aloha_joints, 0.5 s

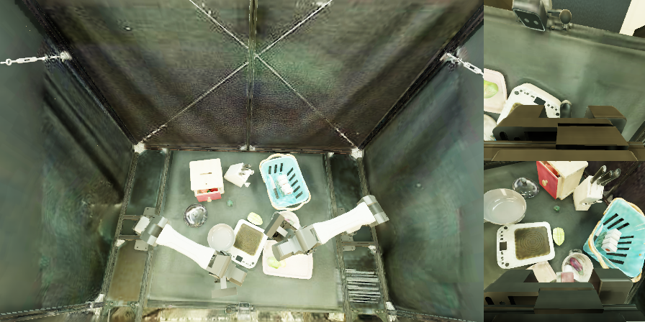R joints 16 94 80 -67 34 52, -48 -161 145, 47 33 -82, 78 -59 21, 33. L joints -20 123 110 -76 0 57, -138 92 93, 0 -1 -100, -13 99 -1, 19. Camera -238 15 1235, 43 0 -90, 0 -100 0
[-0.352, 2.153, 1.922, -1.334, -0.001, 0.991, 0.26, 0.279, 1.632, 1.401, -1.178, 0.594, 0.911, 0.45]

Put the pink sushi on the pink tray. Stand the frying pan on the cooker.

[-0.337, 2.235, 1.999, -1.354, 0.000, 1.256, 0.00, 0.570, 1.548, 1.252, -1.141, 0.573, 0.954, 0.00]
